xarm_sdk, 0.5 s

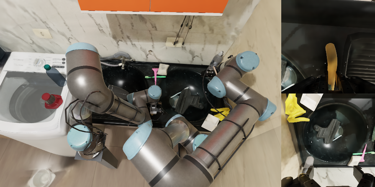R 370 -367 348, 45 1 -89, -1 100 0, 87. L 319 -54 19, 19 1 -98, -6 100 0, 19. Camera -184 -7 1039, 51 3 -86, 7 -100 1
right.set_servo_cartesian([370.3, -367.2, 348.4, 179.7, 26.9, -179.4])
right.set_gripper_position(846)
left.set_servo_cartesian([318.6, -53.5, 19.5, 180.0, 10.7, -176.4])
left.set_gripper_position(181)

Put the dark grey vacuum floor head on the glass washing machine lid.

left.set_servo_cartesian([319.6, -53.9, 40.6, 180.0, 11.2, -176.3])
left.set_gripper_position(850)
